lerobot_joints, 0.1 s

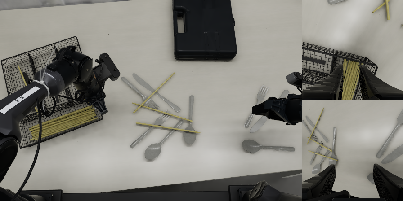R joints -38 85 -44 36 67 -49, 234 -331 145, 24 49 -84, -5 -85 -52, 59. L joints -26 104 -67 0 54 33, 308 144 101, 7 -3 -100, -86 -51 -4, 25. Camera -2 0 849, 37 -3 -93, -3 -100 2
{"right_j1.pos": -37.6, "right_j2.pos": 84.6, "right_j3.pos": -44.2, "right_j4.pos": 35.5, "right_j5.pos": 67.2, "right_j6.pos": -49.1, "right_grip.pos": 59, "left_j1.pos": -26.4, "left_j2.pos": 104.2, "left_j3.pos": -66.9, "left_j4.pos": -0.4, "left_j5.pos": 54.2, "left_j6.pos": 32.7, "left_grip.pos": 25}

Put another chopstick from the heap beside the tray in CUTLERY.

{"right_j1.pos": -37.6, "right_j2.pos": 84.6, "right_j3.pos": -44.2, "right_j4.pos": 35.5, "right_j5.pos": 67.2, "right_j6.pos": -49.1, "right_grip.pos": 60, "left_j1.pos": -31.0, "left_j2.pos": 108.3, "left_j3.pos": -73.8, "left_j4.pos": -1.4, "left_j5.pos": 55.1, "left_j6.pos": 25.0, "left_grip.pos": 26}
